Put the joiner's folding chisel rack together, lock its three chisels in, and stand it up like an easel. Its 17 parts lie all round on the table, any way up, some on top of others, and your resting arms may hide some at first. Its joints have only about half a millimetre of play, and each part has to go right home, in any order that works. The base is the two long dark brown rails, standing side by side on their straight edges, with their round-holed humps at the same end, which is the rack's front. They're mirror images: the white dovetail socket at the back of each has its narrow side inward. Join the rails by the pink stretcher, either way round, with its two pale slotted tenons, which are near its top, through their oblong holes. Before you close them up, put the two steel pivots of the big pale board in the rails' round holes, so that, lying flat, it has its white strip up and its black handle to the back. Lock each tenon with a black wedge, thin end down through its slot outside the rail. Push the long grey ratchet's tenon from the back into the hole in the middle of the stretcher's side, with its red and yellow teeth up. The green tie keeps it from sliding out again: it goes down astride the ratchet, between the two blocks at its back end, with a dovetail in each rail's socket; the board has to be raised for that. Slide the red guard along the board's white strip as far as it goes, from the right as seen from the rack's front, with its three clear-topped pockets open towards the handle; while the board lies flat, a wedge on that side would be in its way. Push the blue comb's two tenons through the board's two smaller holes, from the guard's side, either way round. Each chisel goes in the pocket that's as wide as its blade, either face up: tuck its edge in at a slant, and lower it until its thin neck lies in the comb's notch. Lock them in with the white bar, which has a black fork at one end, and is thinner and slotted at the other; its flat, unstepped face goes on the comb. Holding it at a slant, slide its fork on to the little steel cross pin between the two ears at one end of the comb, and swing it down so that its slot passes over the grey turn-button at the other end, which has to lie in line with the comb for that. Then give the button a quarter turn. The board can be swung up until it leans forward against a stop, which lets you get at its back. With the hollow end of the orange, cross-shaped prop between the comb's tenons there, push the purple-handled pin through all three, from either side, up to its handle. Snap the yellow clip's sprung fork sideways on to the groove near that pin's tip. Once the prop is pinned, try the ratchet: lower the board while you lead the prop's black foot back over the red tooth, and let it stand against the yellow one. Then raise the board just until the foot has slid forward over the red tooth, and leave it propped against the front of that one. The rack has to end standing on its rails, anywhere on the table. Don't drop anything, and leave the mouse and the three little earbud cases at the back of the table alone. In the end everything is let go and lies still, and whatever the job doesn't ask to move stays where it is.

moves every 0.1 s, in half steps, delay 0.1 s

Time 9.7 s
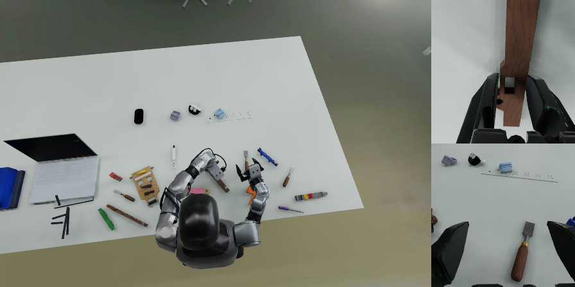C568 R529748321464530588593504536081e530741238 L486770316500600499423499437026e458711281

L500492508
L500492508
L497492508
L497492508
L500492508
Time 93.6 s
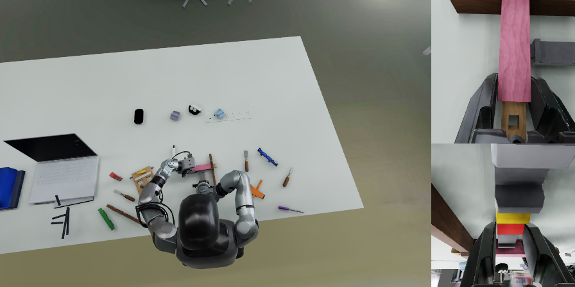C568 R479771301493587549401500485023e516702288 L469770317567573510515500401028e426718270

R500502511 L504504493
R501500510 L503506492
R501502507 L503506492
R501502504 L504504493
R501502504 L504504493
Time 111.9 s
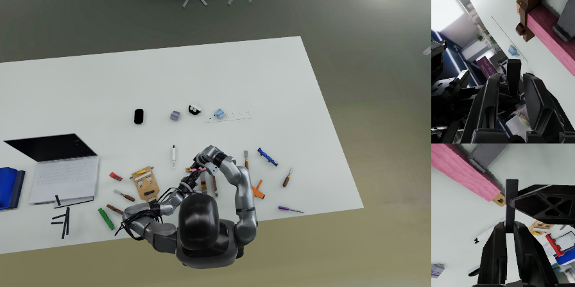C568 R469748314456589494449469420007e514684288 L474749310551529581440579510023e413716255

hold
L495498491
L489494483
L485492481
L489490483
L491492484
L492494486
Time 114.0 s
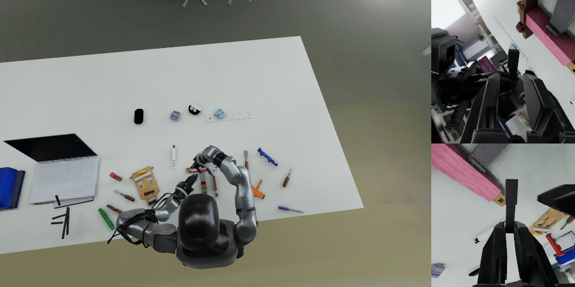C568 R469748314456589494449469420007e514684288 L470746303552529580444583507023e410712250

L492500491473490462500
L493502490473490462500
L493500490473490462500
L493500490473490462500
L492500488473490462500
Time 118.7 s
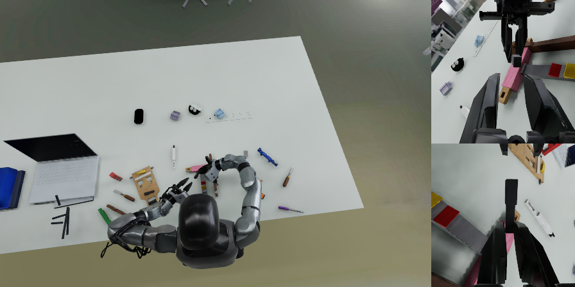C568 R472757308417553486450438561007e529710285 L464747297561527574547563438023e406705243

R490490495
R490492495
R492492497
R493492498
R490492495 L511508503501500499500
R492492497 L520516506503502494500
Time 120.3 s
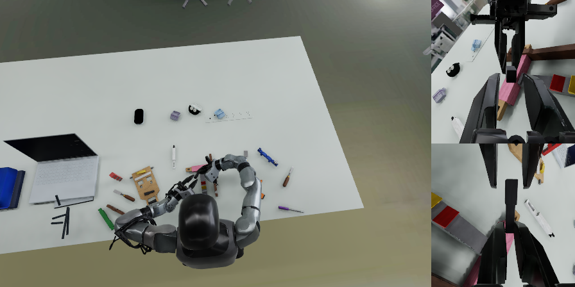C568 R472757309416553486450438561007e529710285 L471750302563524574548562438023e409713247

R490492495 L508504512
R492490497 L504502507
R492492497 L501502504
R492492497 L499500501
R492490497
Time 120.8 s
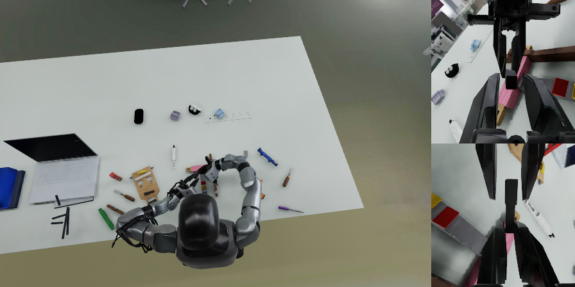C568 R472757308416553486450438561007e529710285 L472751303563524574548562438023e410714248

R492490497
R492492497 L499498501500500500476
R492492497 L499498501500498500476
R489490497 L500500500500500500489
R489490497 L501500499500500500491
R490490498 L501502499499500501491
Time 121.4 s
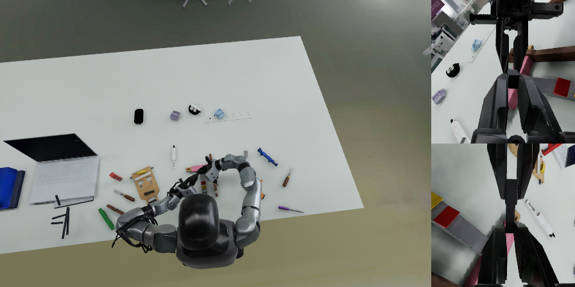C568 R473757308416553486450438561007e529710285 L471751303562524574549562439009e410714248

R490490495 L501502499499500501491
R490490495
R490490498
R492492500
R490490498
R490490495
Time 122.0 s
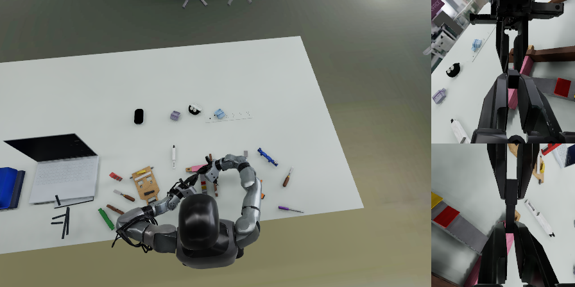C568 R473757309416553486450438561007e530710285 L471751303562525574549563439009e410714248

R490490495
R492490500
R492490500
R489490497
R489490497
R490490495
R490490495
R490490495
R490490498
R490490498498500504514
R492490497498498504512
R492490500498500504508
R490488498 L500496503
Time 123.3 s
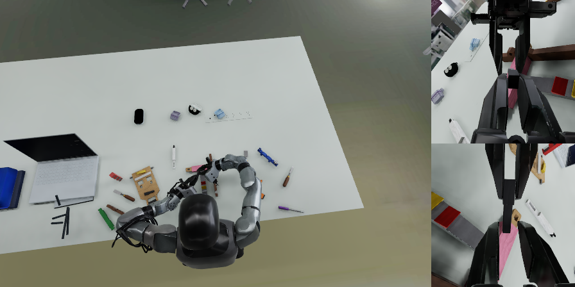C568 R472757308417553485450438561017e530710285 L472751303563526574548562438009e410714248

R490490498 L500496503
R490490498 L500496503
R517474503 L500496503
R542460507 L500496503
R531462504500498506500
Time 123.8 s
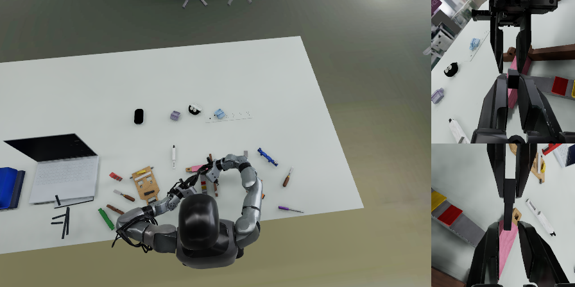C568 R476756309417554486450439562017e531710285 L471751303562526574548562438009e410714248

R500472497500496508500
R486482494501496507500
R489486500500498506500
R492488500
R492490500
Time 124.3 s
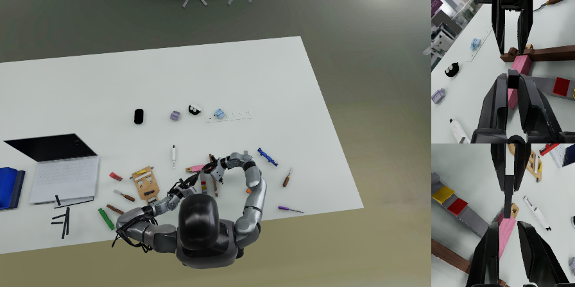C568 R479753309417554485450439561017e534708285 L471751303562525574548562438009e410714248

R492488500
R492488500
R492488500
R492488500
R490488501
R490488501
R492488500
R490488498
R509496497489510505532 L511498509488502508491
R530504499477520505532 L524496516474504516491
R543510496469526508519 L530500521464504523491
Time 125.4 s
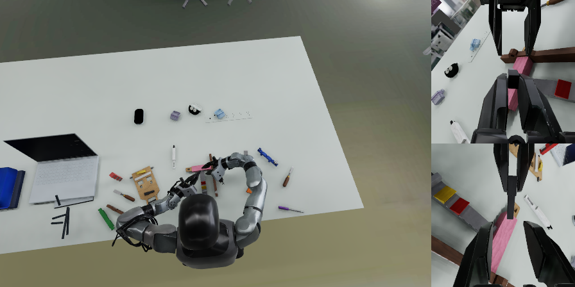C568 R482754309416553487453442567046e536708284 L474749305562531572545561435009e411713251

R545510496467526506500 L529506519458504526491
R544510497467526506500 L528508518457504527491
R544508500467528506500 L523508519458502528491
R544508500467528509500 L521510519458500528491
R545508499469528508500 L518508522458500528491
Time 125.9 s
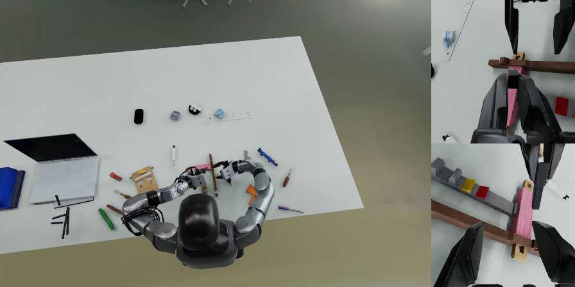C568 R494759308414550492469461587049e544711279 L483748310558560556531548418009e417709265

R547508503469528508500 L518506525458500528491
R548508501467528506500 L513504529458498528491
R547510503467528506500 L513502529460498527491
R549510503469528505500 L512502530461498529491
R551512504469530505500 L512502530461498529491
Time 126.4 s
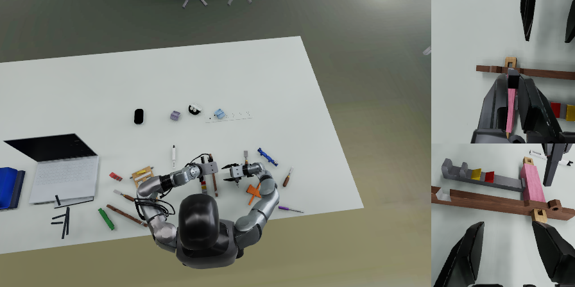C568 R505762307412547497488484598049e548714275 L490748314545583532518526405009e432702278

R549510503470528506500 L510500531464496526491
R534506504480520505500 L498500530477494519491
R515500505490512504500 L496500531478494521491
R503496503497504503500 L503498530478498521491
L508496531482498519491
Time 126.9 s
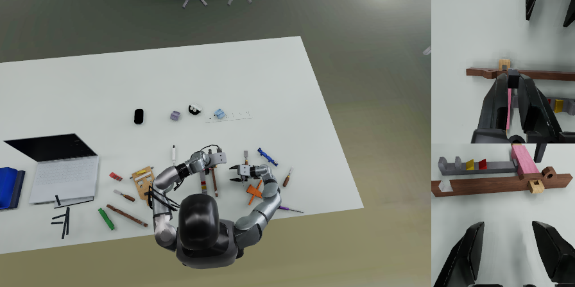C568 R512764307412547502501497600049e550716272 L496748317532594508512505401009e448696283

R497496500 L492504529490494512491
R497496500 L485508525497494508491
R497496500 L487508521500496506491
L491512514500498506491
L490512515503496506491
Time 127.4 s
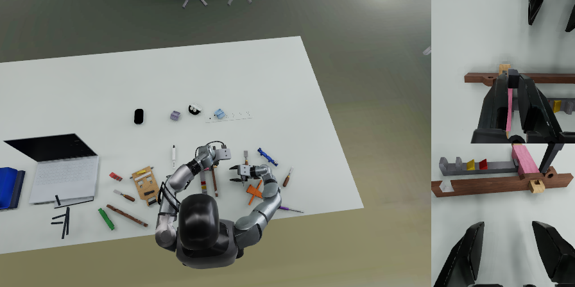C568 R512764307412547502501497600049e550715272 L496750319527596502514498401009e459696283

L490512515503496506491
L491506514503498506491
L491500514
L488496514504498504491
L490496510
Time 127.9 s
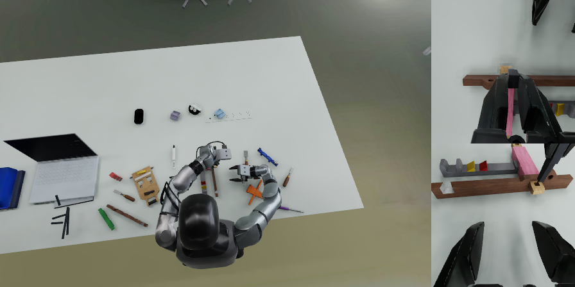C568 R512764307411546502501498600049e550715272 L497753320526596501514498401009e461698283

L490496510
L490496510
L490496510
L490496510
L490496510
L490496510
L490496510
L490496510
L490496510
L490496510
L487500510
L486506508504496502491
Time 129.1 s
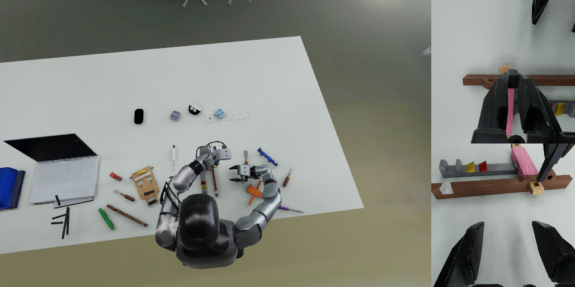C568 R512764307411546502501498600049e550715272 L496753320526597501514498401009e461698283

L486510505
L489508502
L496502501
L497498503
L498496504
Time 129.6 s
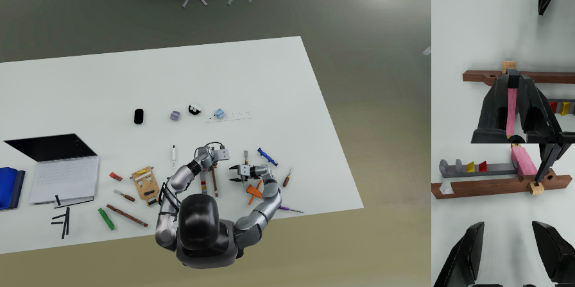C568 R512764307411546502501498600049e550715272 L494755320525597503514499401009e459699283

L497496506
L497496506
L498496504
L498496504
L498496504
L498496504
L498496504
L498496504
L498496504
L498496504
L498500504
L498504504
L498508504
L498510504
L498506507
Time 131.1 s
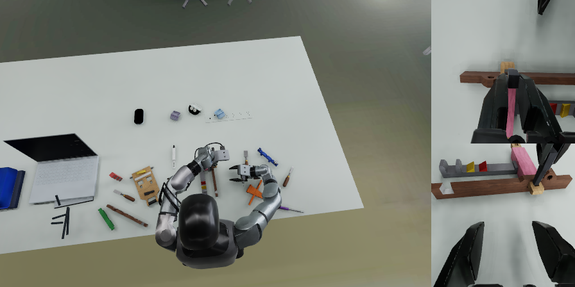C568 R512764307411546502501498600049e550715272 L494757319526597502515498401009e459699283

L498500507
L494498505
L489498505
L486498505
L487498504
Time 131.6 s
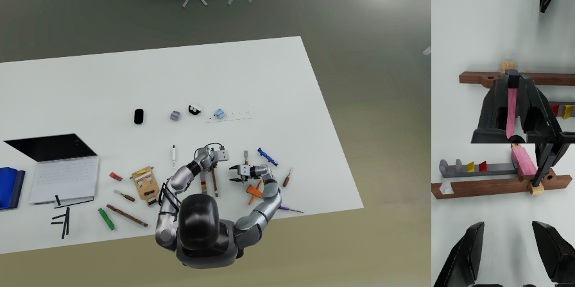C568 R512764307411546502501498600049e550715272 L494757320526597503515499401009e458700283

L490498504
L494498503
L497504503
L498510504
L497514506
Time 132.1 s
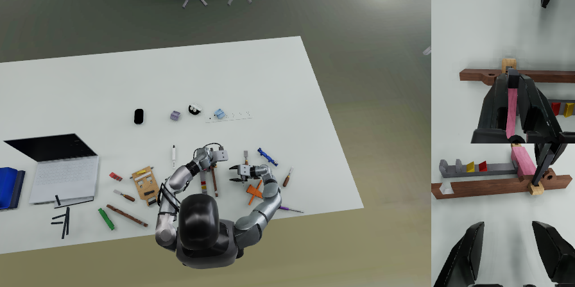C568 R512764307411546502501498600049e550715272 L493757320526596503515499401009e457700283

L498520504
L494524503
L489526500
L482526498497494506491
L477524496496494507491
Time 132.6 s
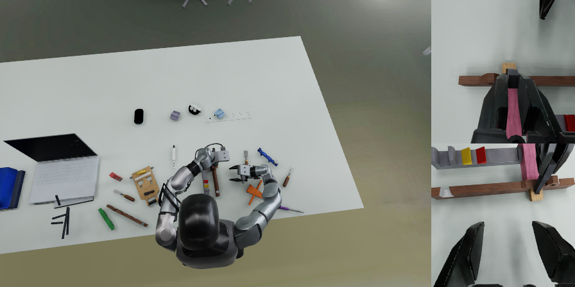C568 R512764307411546502501498600049e550715272 L496759320530595504512500401009e458701283

L478526494494494508491
L478528494494494508491
L476530492494494508491
L475532491494494511491
L473532489494494511491
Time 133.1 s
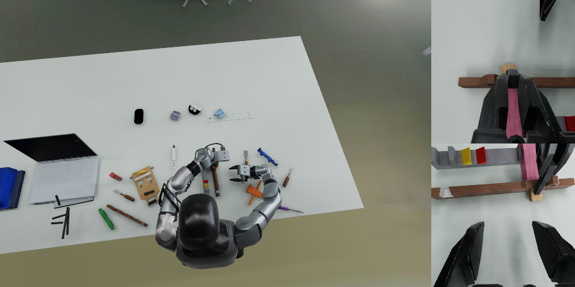C568 R512764307411546502501498600049e550715272 L496759320531595503512500401009e458702283

L473530489494494511491
L472530491494494511491
L471530492494492511491
L472530491494492511491
L472530491493492510491
L472530491493494510491
L472530491493494510491
L472530491494494511491
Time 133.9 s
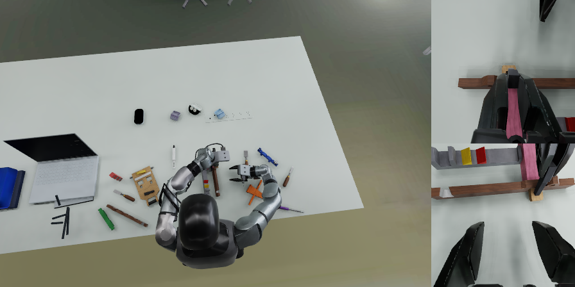C568 R512764307411546502501498600049e550715272 L496759320531595503512500401009e458702283

L472530491494492511491
L472530491494492511491
L472530491494492511491
L472530491494492511491
L500500500500500500491
hold
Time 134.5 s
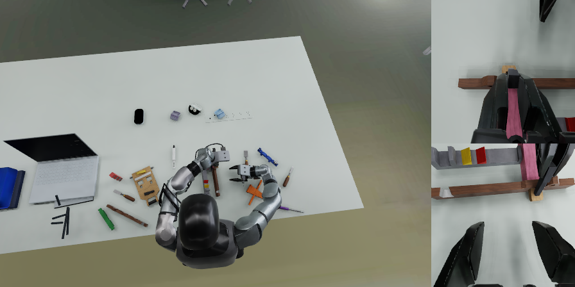C568 R512764307411546502501498600049e550715272 L496759320531595504512500401009e458702283

L497504500
L494504500
L494504500e500502500
L497502500500500500491e500500500
L500500500e500500500
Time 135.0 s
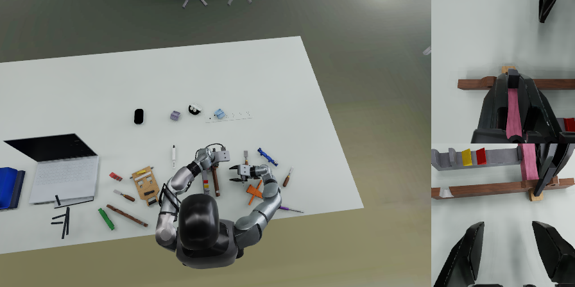C568 R512764307411546502501498600049e550715272 L497759320531595504512500401009e458702283

Le500500500
hold
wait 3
L497498500
L497496500
L496494501
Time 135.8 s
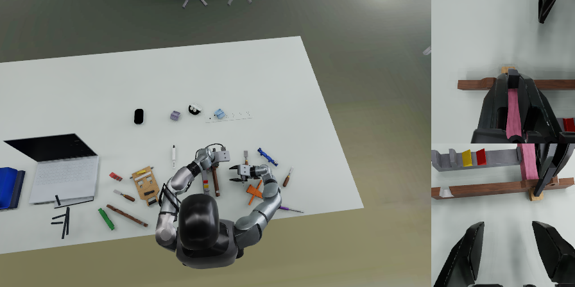C568 R512764307411546502501498600049e550715272 L497759320531595504512500401009e458702283

L493494501
L493492501
L493492501
L496494501
L496494501
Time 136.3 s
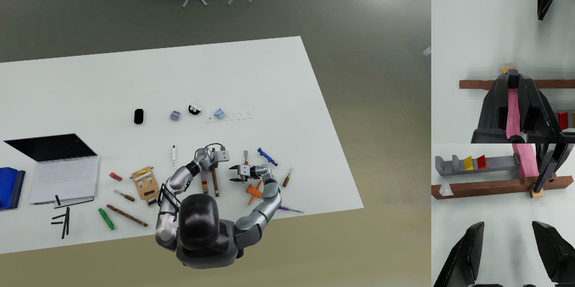C568 R512764307411546502501498600049e550715272 L496758320531595504512500401009e457701283

L494494500
L494494500
L497494500
L497494500
L497492500
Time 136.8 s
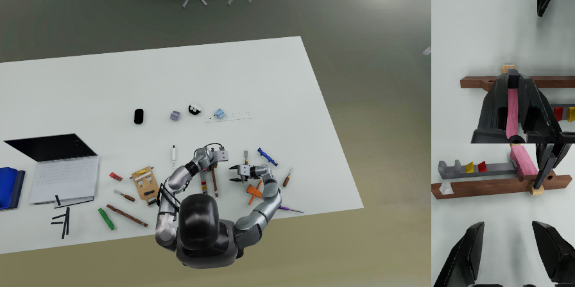C568 R512764307411546502501498600049e550715272 L495757320530595504512500401009e456701283

L496490501
L494486503
L496482501
L500482503
L503486503
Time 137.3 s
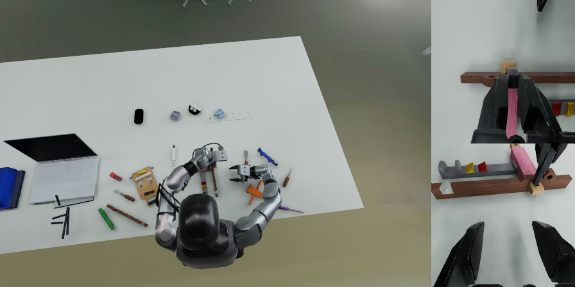C568 R512764307411546502501498600049e550715272 L493756320530595503512499401009e455700283

L503490503
L503492503
L504492504
L503492506
L503492506
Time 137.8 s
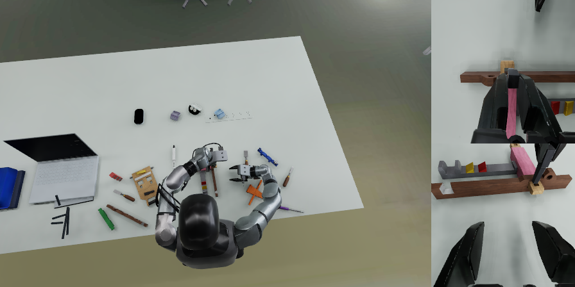C568 R512764307411546502501498600049e550715272 L493755320530595503512500401009e455700283

L504492504
L504492504
L503492503
L503492503
L503492503
L503494503
L503494503
L501496501
L501496501
L501496501
L501496501
L500496503
L500496503
L500496503
L500496503
L500496503
L500496503
L500500506500494503491
L498504507500490506491
L493504507500490506491
L489504505498492504491
L491502503
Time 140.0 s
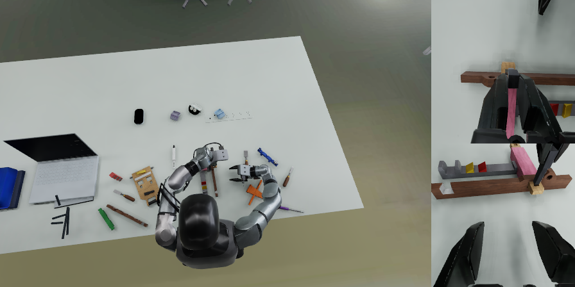C568 R512764307411546502501498600049e550715272 L494756320528596503516499401009e456700283

L493502504
hold
hold
hold
hold
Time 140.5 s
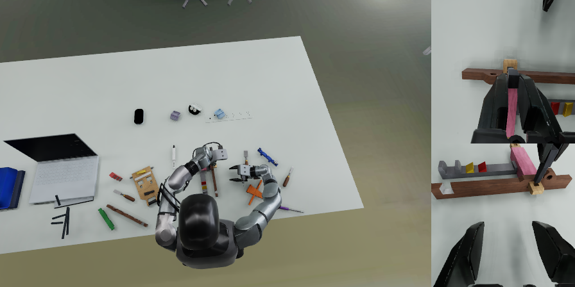C568 R512764307411546502501498600049e550715272 L493756320528596504518499402009e456700283

L499502499
L499504499
L500506497
L499508499
L499508499
L500508500
L500508500
